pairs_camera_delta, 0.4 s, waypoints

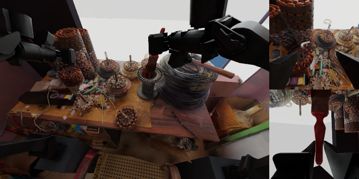R 110 -195 398, -35 -43 83, -93 26 -26, 15. L -336 -154 481, 9 -20 98, 99 8 -8, 86. Camera 569, 0 -65 -76

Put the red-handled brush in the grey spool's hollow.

R: position x=-18 y=+47 z=+115 rotation rx=-6.5 ry=+5.3 rz=-5.3 grip=-15 | L: position x=+0 y=+0 z=+0
